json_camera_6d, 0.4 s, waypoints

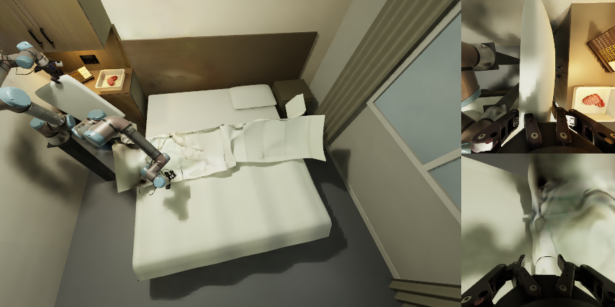R -527 227 1560, -10 8 99, -10 -99 7, 75. L -1373 -590 1503, 14 48 87, -14 -86 50, 45. Camera 1695, 4 -51 -86
{"right": {"position": [-0.527, 0.227, 1.560], "rotation": [-0.990, 0.095, -0.109, -0.103, -0.992, 0.066], "gripper": 0.075}, "left": {"position": [-1.373, -0.590, 1.503], "rotation": [-0.980, 0.190, 0.056, -0.138, -0.856, 0.498], "gripper": 0.045}}

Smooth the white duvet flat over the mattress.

{"right": {"position": [-0.526, 0.235, 1.615], "rotation": [-0.989, 0.100, -0.107, -0.107, -0.993, 0.058], "gripper": 0.076}, "left": {"position": [-1.373, -0.590, 1.503], "rotation": [-0.980, 0.190, 0.056, -0.138, -0.856, 0.498], "gripper": 0.006}}
